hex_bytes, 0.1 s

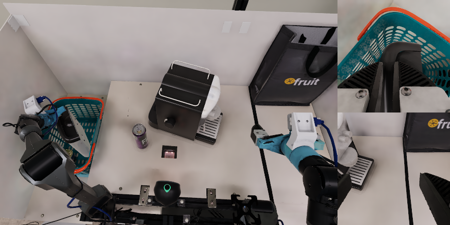R 333 579 283, 6 62 78, 100 -5 -4, 93. L -506 820 460, -15 79 59, 85 -20 49, 13. Camera 1072, 1 86 51, 100 -1 0

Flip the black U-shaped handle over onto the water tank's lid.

800800800800800800000800800800800800800DDC
